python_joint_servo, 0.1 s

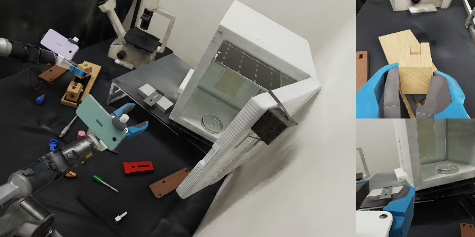R joints 4 42 -22 28 -20 117, 362 -292 297, 99 -16 3, -16 -98 -12, 61. L joints -15 108 -74 61 16 63, 582 160 80, 85 -3 -53, 3 -99 10, 44. Camera -174 -509 867, 74 13 -66, 47 -80 37
right.servo_j([0.076, 0.733, -0.381, 0.489, -0.346, 2.041])
right.gripper.move(0.061)
left.servo_j([-0.267, 1.892, -1.297, 1.062, 0.280, 1.098])
left.gripper.move(0.044)

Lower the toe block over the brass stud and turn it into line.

right.gripper.move(0.062)
left.servo_j([-0.270, 1.897, -1.292, 1.057, 0.273, 1.104])
left.gripper.move(0.031)
